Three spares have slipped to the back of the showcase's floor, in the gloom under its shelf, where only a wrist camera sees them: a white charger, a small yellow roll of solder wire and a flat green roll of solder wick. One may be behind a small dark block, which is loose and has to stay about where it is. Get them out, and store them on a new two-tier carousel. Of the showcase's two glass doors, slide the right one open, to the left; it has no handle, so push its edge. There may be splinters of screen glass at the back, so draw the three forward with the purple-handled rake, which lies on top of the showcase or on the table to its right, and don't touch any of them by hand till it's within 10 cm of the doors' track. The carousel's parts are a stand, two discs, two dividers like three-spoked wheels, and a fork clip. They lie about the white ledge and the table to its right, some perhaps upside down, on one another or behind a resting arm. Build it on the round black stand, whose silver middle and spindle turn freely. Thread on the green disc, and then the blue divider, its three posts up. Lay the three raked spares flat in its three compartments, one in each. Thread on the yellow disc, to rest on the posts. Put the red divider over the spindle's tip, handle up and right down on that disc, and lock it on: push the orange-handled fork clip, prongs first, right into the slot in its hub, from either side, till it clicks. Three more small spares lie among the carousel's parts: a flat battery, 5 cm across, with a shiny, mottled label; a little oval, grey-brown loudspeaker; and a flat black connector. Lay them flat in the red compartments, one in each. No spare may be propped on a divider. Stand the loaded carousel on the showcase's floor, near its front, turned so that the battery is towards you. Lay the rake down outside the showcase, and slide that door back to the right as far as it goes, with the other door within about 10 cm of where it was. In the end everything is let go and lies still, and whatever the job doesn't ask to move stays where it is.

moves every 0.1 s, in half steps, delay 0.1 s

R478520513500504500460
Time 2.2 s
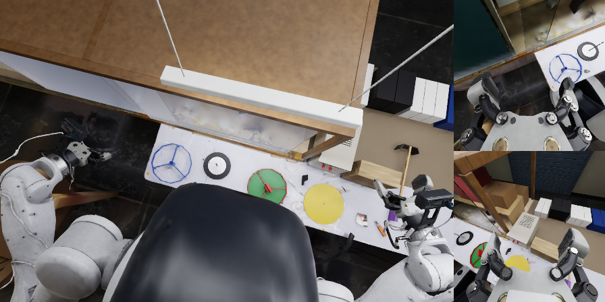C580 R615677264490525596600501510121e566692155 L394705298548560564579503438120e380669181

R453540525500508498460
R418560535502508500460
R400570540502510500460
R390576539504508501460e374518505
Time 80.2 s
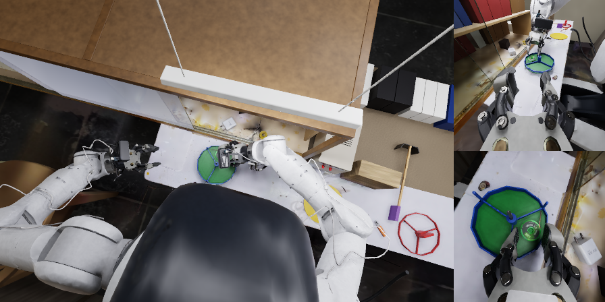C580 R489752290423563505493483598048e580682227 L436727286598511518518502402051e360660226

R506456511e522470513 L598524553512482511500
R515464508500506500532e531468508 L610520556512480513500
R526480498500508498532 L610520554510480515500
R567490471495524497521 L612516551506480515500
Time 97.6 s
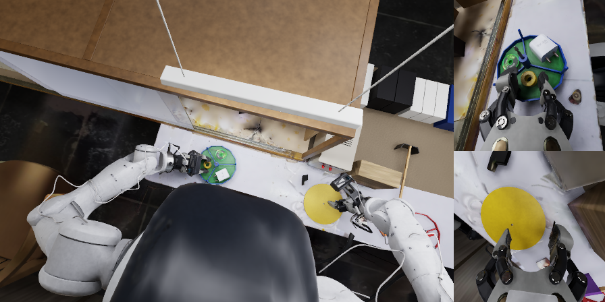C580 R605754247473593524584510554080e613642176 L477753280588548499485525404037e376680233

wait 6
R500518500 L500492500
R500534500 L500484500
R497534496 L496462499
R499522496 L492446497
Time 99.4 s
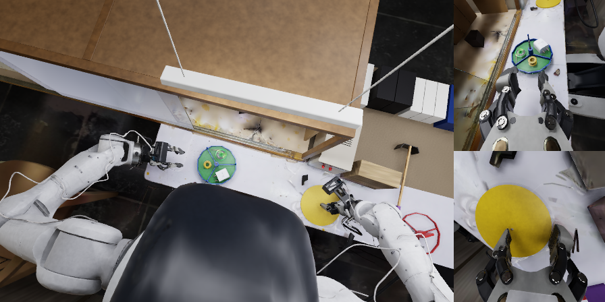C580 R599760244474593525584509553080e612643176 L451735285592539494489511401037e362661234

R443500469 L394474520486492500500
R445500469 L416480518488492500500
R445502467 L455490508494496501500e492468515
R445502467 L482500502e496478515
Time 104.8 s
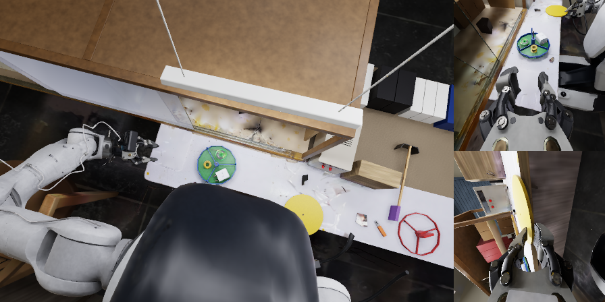C580 R565760217549538579480593468012e578675142 L432729288593538495495501400037e358646241

R502440512506482497490e537454493
R502440512506482497492e538450495
R501440510506480497493
R500440512506480497495
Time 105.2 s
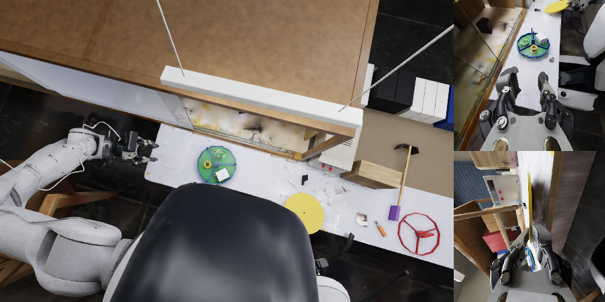C580 R566748219538533587487594470005e585666142 L432729288593538495495501400037e358646241

R499462508504488499500
R499486504
hold
hold
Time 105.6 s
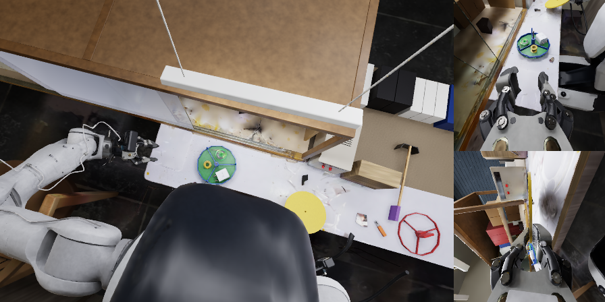C580 R566743220533532589489595470005e590662144 L432729288593538495495501400037e358646241

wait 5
R480492517500490500496
R460484534500480502496
R439478553502472502496
R424476563502466500496
R414476564500464500496
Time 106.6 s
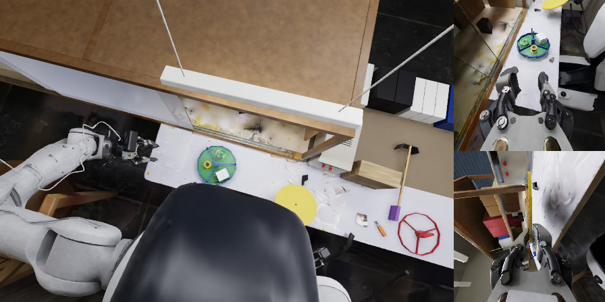C580 R556740228518532593494595469005e593662146 L432729288593538495495501400037e358646241

R414478562500464498496
R414474564502464500496e499512508
R418468566504464501496e499514508
R426458567506466503496
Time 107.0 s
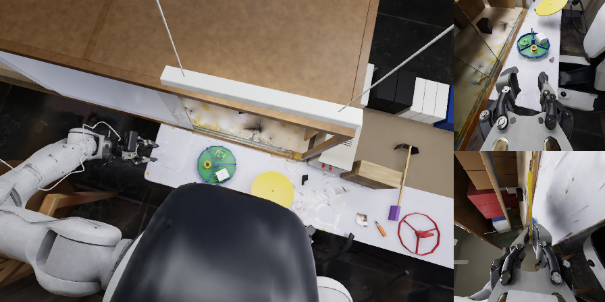C580 R537736240492532594503595468005e594664150 L432729288593538495495501400037e358646241

R429452570509466505496
R425454571511464507496
R423460569511462507496
R420482561513462504496
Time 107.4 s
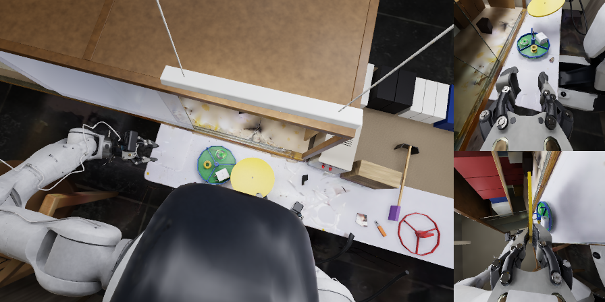C580 R521728253466527590507596474005e594669154 L432729288593538495495501400037e358646241

R417500558513462504496
R416520552515462506496e448580533
R418526553519464509496e439586545
R440526547517474510496
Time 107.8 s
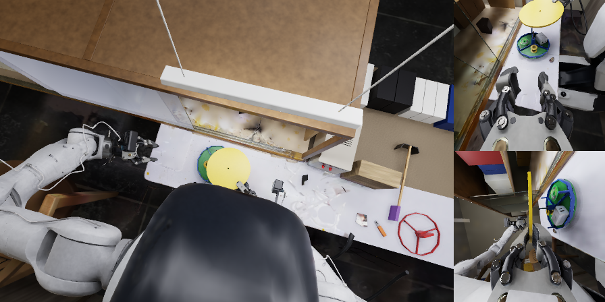C580 R501730264437514577507599488005e587682162 L432729288593538495495501400037e358646241

R457520540515480508496
R477518523509488505496
R490520514
R497524505
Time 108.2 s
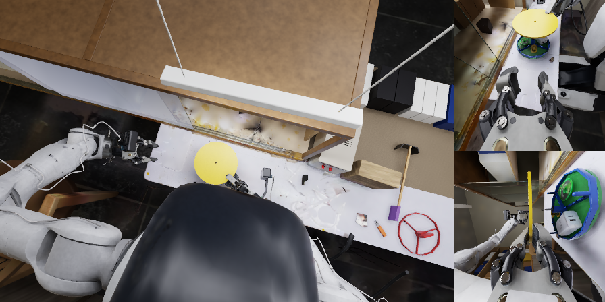C580 R495733268430506571504600495005e581691169 L432729288593538495495501400037e358646241

R498524500
R500516500
R498506500
hold
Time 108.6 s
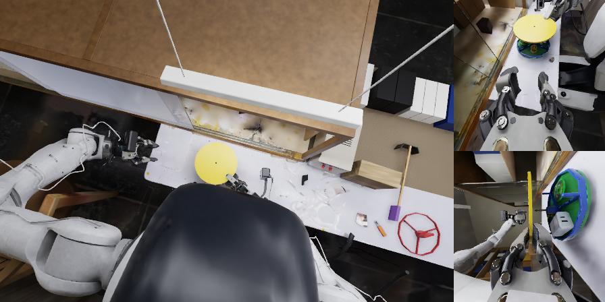C580 R495736269430506571504600495005e579692169 L432729288593538495495501400037e358646241

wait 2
R498508502
R501516504
R501518504
R500516502
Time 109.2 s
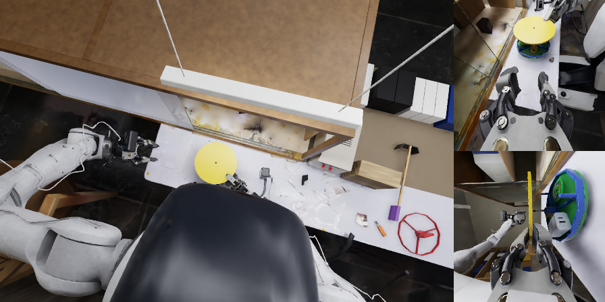C580 R495739269430506571504600495005e578693170 L432729288593538495495501400037e358646241

R500516500
R500516500
R498510500
R500506500
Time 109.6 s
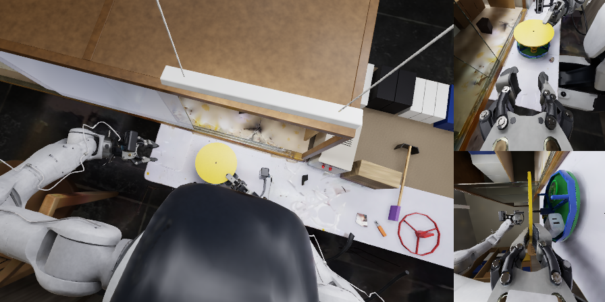C580 R495741269430506571504600495005e577694171 L432729288593538495495501400037e358646241

hold
hold
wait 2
R498512500495500497496
R498524500493500491496
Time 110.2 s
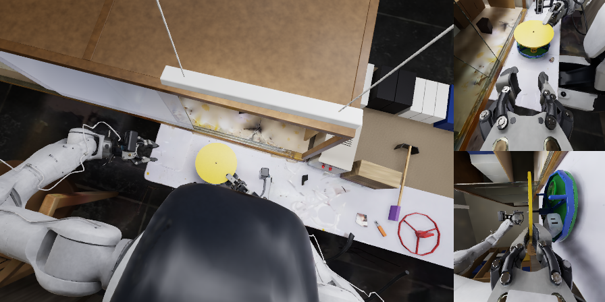C580 R495742269430507571505600495005e577694171 L432729288593538495495501400037e358646241

R500516500495500493514
R500502500498500498511
R500500500500500500507
hold
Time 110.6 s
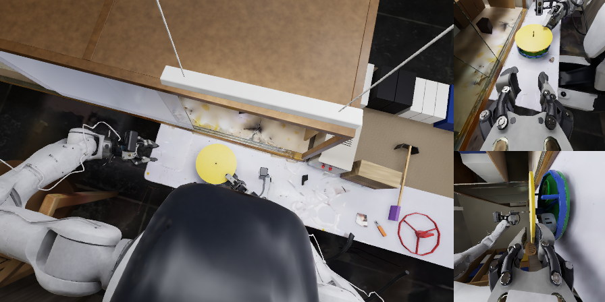C580 R495744269430511571508599492015e577694171 L432729288593538495495501400037e358646241

hold
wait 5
R511498490
R521496479
R538494467
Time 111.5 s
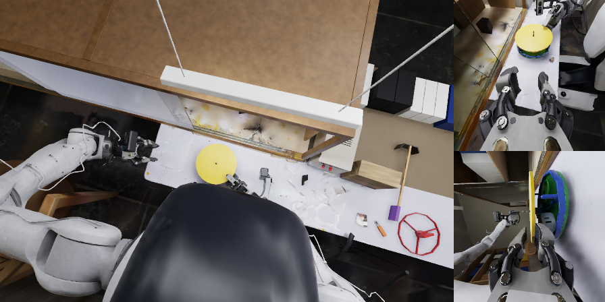C580 R496744268430511570508599492015e579693171 L432729288593538495495501400037e358646241

R547492459502500498500
R581504457515490476520
R611516459526480456520
R634520464531478447513
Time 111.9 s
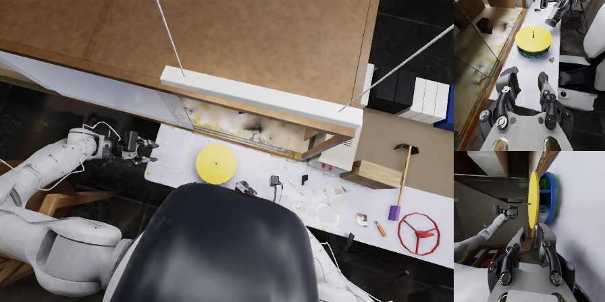C580 R508744260427513568519598501027e587685167 L432729288593538495495501400037e358646241

R636520461531476447500e555434487
R638518461527474448500e547434488
R640516461525476448500
R638510463523474448500
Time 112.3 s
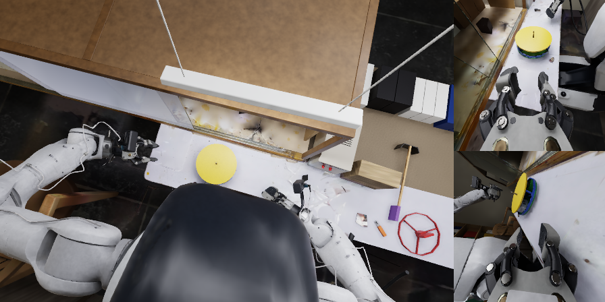C580 R535747252423527558550582529035e598672166 L432729288593538495495501400037e358646241

R638510461521470449500
R641508465520468451500
R641510467518468451500
R641510467514468452500
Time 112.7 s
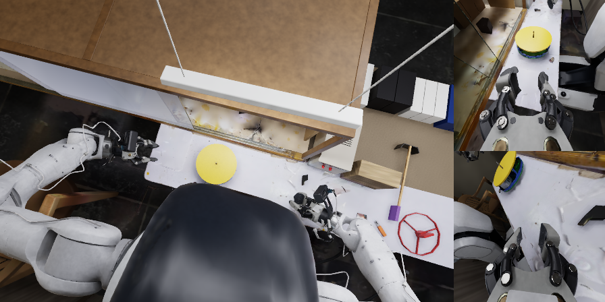C580 R562749245424546546565554554035e606658167 L432729288593538495495501400037e358646241

R641510467512468452500
R641508467510468452500
R639504469508468455500
R639498469506468455500
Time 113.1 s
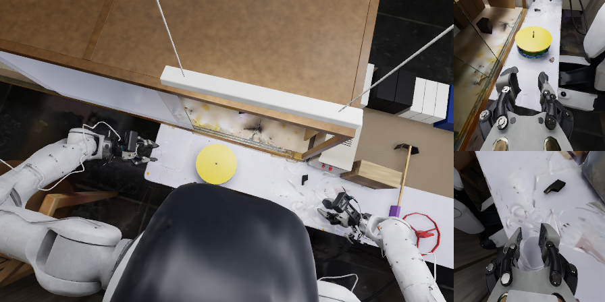C580 R590751237434567533563526573035e610649170 L432729288593538495495501400037e358646241

R642494473504468455500
R642486473502468457500
R638478473503468459500
R638472473501468460500
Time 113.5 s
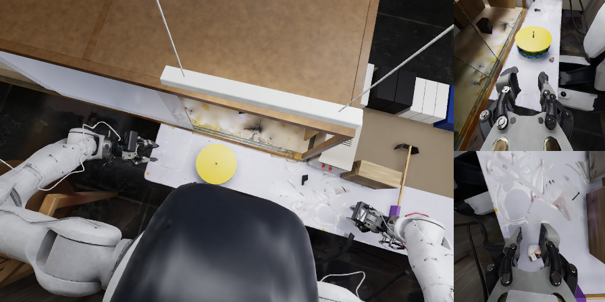C580 R618750230451585520547507588035e612644173 L432729288593538495495501400037e358646241

R637470469499466460500
R635470470501466460500
R635470470501464460500
R634476462498462458500
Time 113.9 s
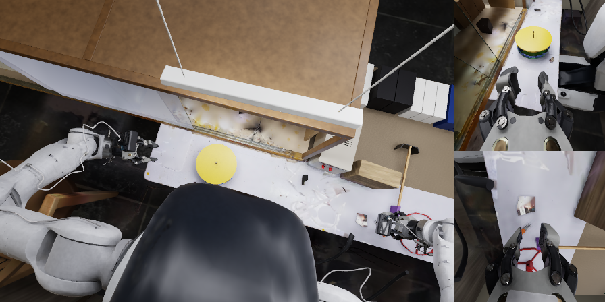C580 R650745221477597507519497598035e612641174 L432729288593538495495501400037e358646241

R633480466500462458500e500492502
R632486460498460456500
R632490460500460456500
R608498463499466464500
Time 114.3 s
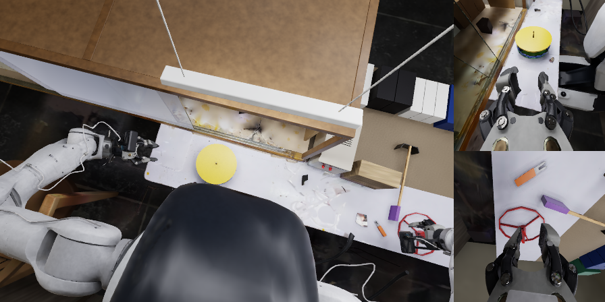C580 R677742214507600505487496599035e612641174 L432729288593538495495501400037e358646241

R586502466498472470500
R545502486500486484500
R513500494e497512496
hold
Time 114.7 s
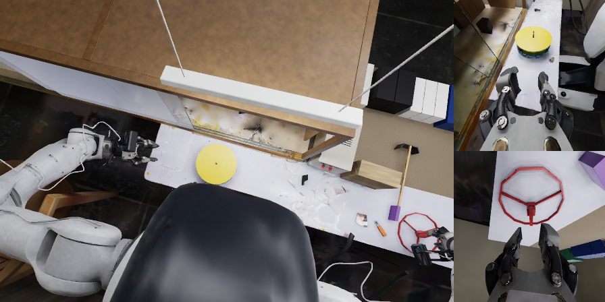C580 R688742209520598506475500597035e612644174 L432729288593538495495501400037e358646241

hold
hold
hold
hold
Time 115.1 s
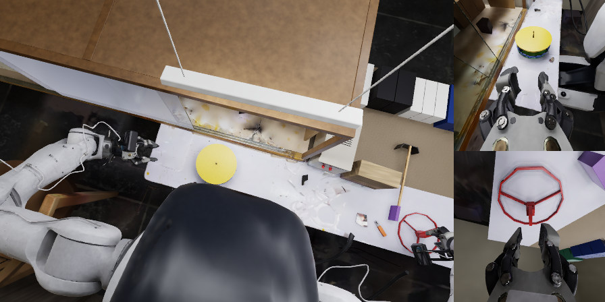C580 R688742210520598506475499597035e612645174 L432729288593538495495501400037e358646241

R502516500
R504532501
R501538510
R504532512
R503528508
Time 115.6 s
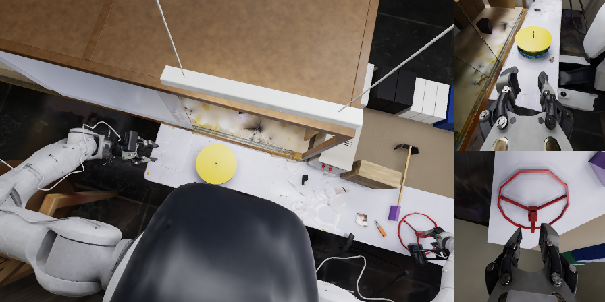C580 R689748209520598505475501597035e610652175 L432729288593538495495501400037e358646241

R501526508e499516524
R501514508502500500465e502502518
R503502504500498500465
R505496503500500500478
